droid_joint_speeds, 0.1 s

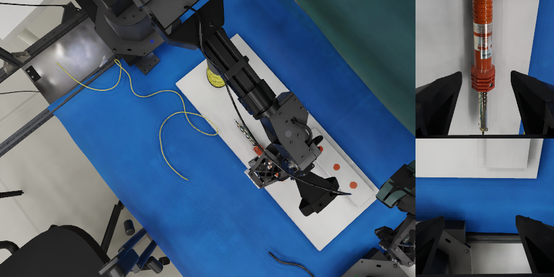R joints -33 -23 43 1 69 -35, 120 -285 151, -1 -2 -100, 100 3 -1, 64. L joints 3 36 -20 -1 72 2, 25 -38 71, -1 5 -100, -100 -2 1, 41. Camera -107 35 713, 7 9 -99, 77 -64 0

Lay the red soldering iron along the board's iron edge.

[0.00, 0.00, 0.00, 0.00, 0.00, 0.00, 0.00, -0.30, -0.18, 0.05, 0.01, 0.15, -0.26, 0.35]
